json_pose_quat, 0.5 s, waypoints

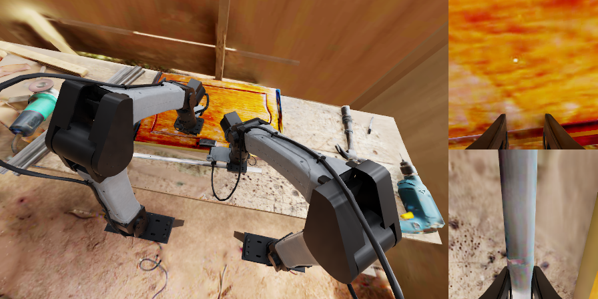R 257 -47 57, -1 0 -100, 100 9 -1, 18. L 375 155 43, 10 -1 -99, -7 -100 0, 29. Camera 49 1 601, 45 1 -90, 18 -98 9
{"right": {"position": [0.257, -0.047, 0.057], "rotation": [0.003, -0.674, -0.739, 0.002], "gripper": 0.018}, "left": {"position": [0.375, 0.155, 0.043], "rotation": [0.001, 0.998, -0.033, 0.051], "gripper": 0.029}}

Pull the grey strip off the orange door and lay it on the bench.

{"right": {"position": [0.258, -0.043, 0.031], "rotation": [0.007, -0.677, -0.736, -0.007], "gripper": 0.000}, "left": {"position": [0.375, 0.153, 0.029], "rotation": [0.006, 0.999, -0.033, 0.039], "gripper": 0.028}}
